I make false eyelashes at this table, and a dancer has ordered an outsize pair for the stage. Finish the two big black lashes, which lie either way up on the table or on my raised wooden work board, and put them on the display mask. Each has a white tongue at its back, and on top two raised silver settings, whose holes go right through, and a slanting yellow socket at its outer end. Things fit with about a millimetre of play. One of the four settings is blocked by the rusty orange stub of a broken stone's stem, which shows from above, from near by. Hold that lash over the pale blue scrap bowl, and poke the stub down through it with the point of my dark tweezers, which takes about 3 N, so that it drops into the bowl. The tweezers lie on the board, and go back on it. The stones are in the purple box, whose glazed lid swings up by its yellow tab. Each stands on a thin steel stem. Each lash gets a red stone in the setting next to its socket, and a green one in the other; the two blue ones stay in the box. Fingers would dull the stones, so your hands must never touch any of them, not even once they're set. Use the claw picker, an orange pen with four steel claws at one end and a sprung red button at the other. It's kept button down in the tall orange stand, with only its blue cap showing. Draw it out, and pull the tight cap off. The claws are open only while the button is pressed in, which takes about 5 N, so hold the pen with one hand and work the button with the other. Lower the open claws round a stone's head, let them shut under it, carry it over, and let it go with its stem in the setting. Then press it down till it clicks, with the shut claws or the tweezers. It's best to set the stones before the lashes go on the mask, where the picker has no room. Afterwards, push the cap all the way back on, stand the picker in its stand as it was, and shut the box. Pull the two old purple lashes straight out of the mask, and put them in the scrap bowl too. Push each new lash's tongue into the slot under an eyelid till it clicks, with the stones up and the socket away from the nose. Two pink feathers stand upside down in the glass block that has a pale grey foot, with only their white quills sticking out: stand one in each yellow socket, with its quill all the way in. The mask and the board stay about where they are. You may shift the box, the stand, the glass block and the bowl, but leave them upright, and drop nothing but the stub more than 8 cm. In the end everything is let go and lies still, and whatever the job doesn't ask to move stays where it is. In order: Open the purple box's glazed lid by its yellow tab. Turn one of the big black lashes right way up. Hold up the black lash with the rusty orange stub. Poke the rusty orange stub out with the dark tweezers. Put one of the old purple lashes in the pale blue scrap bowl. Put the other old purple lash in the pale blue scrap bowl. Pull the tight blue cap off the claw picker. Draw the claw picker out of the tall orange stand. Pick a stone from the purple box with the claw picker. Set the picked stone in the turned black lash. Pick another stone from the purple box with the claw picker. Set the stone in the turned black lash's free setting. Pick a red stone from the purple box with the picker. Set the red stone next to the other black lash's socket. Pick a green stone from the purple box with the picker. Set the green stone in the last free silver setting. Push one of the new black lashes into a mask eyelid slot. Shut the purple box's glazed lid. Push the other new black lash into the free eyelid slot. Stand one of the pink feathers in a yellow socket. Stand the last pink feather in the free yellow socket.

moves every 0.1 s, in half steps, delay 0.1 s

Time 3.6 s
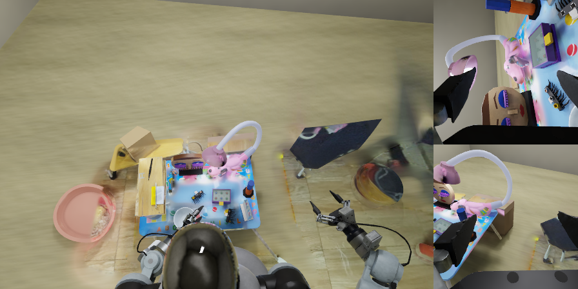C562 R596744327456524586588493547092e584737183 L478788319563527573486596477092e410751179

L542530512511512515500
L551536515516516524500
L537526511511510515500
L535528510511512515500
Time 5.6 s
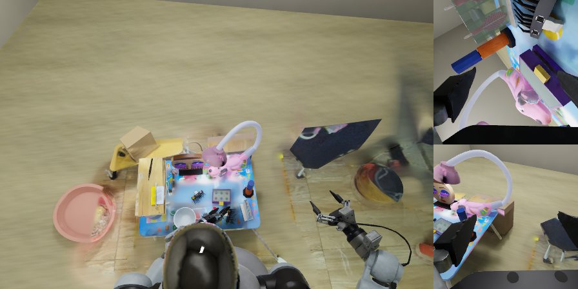C562 R596744327456524586588493547092e584737183 L501807328570535562445582516092e407768204

hold
hold
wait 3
L508504510
L517508520
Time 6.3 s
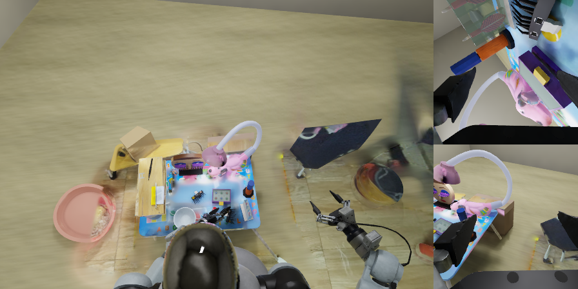C562 R596744327456524586588493547092e584737183 L502808329570536562444581516092e407768205

L521506525
L519506525
L511486520497500503500
L504468513495500504500
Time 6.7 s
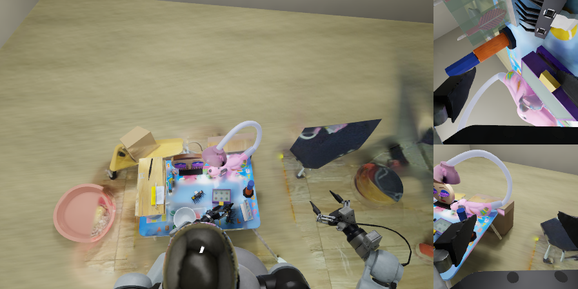C562 R596744327456524586588493547092e584737183 L505809333570537562443581516092e411771209

L504448518497500503500e494506525
L503446522497500505500e488508535
L504450524497502505500
L504454526497500505500
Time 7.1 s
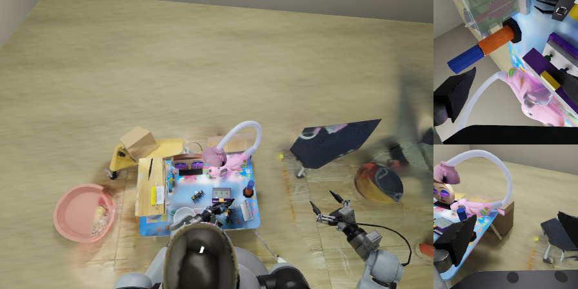C562 R596744327456524586588493547092e584737183 L506802336568543560440579512092e411773215

L503460535497498505500e492512558
L504462539495500504500e479510572
L502470539496502506500
L502474539496500508500
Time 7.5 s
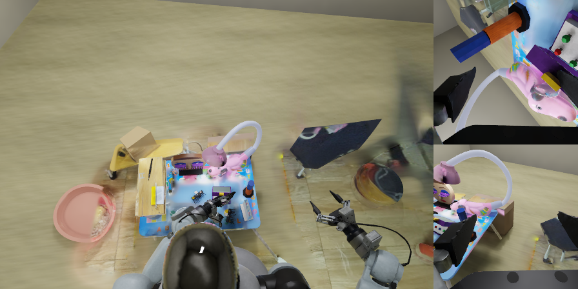C562 R596744327456524586588493547092e584737183 L507795343566548558436577508092e410776226

L504482543496500506500e487502576
L502488546496500506500e471494585
L497500547496500508500
L504502543496500506500
